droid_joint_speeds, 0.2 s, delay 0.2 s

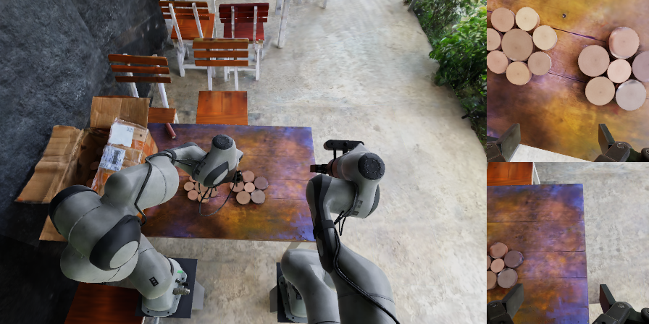R joints -6 -63 -6 -163 -1 126 -9, 350 -345 385, 46 -1 -89, 0 -100 1, 87. L joints -44 -13 8 -148 2 135 -53, 350 46 194, 0 0 -100, 27 -96 0, 88. Camera -149 -35 1277, 50 1 -86, 4 -100 1

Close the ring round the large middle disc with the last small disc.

[0.00, 0.00, 0.00, 0.00, 0.00, 0.00, 0.00, 0.00, -0.01, 0.00, 0.00, 0.00, 0.00, 0.00, 0.00, 0.01]
